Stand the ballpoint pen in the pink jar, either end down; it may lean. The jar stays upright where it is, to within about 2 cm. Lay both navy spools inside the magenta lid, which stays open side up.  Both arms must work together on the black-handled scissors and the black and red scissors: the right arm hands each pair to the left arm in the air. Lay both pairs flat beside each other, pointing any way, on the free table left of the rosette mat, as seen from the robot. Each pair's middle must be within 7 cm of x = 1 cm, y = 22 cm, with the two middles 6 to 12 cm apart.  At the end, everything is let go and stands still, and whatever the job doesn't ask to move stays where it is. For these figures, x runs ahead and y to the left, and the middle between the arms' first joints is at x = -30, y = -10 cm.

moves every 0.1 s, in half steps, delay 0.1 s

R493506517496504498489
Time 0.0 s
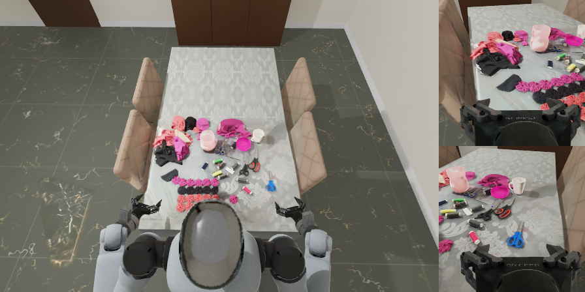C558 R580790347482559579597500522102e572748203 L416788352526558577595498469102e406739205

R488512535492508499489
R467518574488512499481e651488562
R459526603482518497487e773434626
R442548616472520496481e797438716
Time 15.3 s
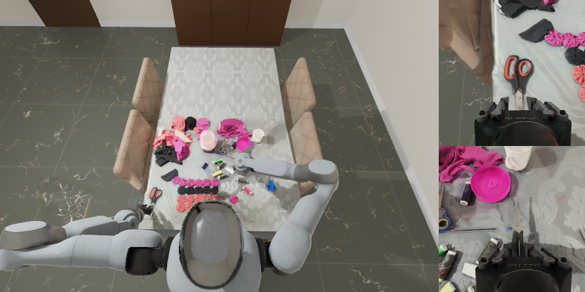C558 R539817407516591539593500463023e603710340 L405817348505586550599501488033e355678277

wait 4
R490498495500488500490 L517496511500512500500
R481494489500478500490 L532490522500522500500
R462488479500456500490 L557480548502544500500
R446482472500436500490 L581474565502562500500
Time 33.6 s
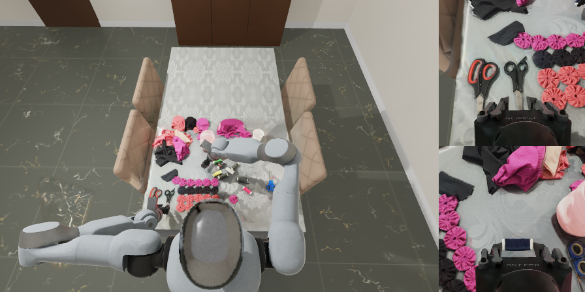C558 R477817409469593520552499585057e563693358 L426817349505587550599501488033e353698281

L502496502
hold
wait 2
R517498511500512500490 L496492500504500500500
R534498522500522500490 L490484499506502500500
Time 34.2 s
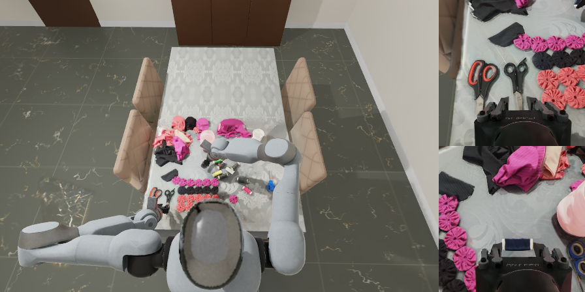C558 R478816410470593521555499583057e565694358 L426815350505586552599501488033e353696279

R567500542500544500490 L477468492512504497500
R592502556500564500490 L469454490518506497500
R609502565500572500490 L463450484520506499500
R609502567500574502490 L465446486522506497500
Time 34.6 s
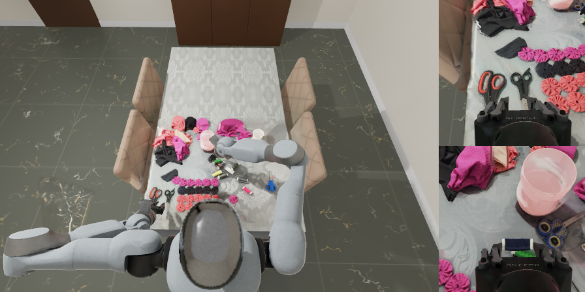C558 R495816421481593531584499554057e572696356 L420806350509578562599502484033e354683272

R611500571500576502490 L463448484520506497500
R613500572500578500490 L461452487520506497500
R613500574502578500490 L471468488514504497500e519446491
R613500576502576500490e510562493 L475484490508500499500e512464501
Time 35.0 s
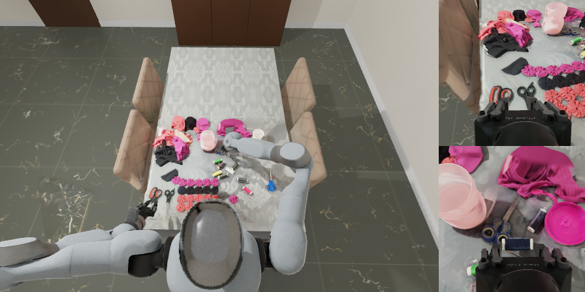C558 R517816436501593537600499500057e577702355 L414796348514568572598501481033e358670265

R611500573502574500490e502576494 L490492497
R605504567500574504490 L494502496
R576504549500554502490 L496504496
R553500538502536500490e478546498 L496504496
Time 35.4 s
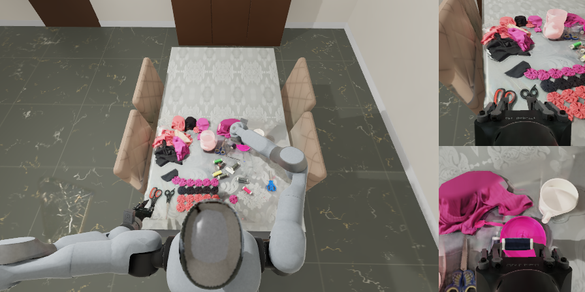C558 R538815449518593532589499454057e575712354 L413794348514566574598501480033e359667265

R523502516500516500490e492538495 L496504496
R504508502498506504490 L496504496
L498504496
hold
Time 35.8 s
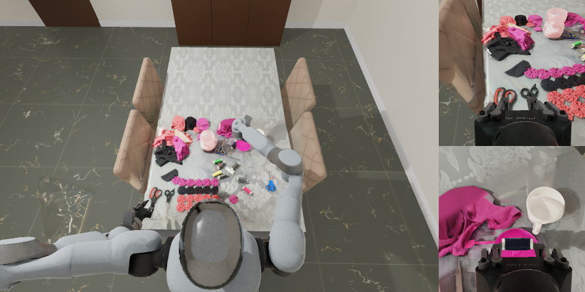C558 R541815451520593531585500448057e573717354 L412794348514566574598501481033e359667265

hold
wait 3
R500510500
R500518500
R500530500
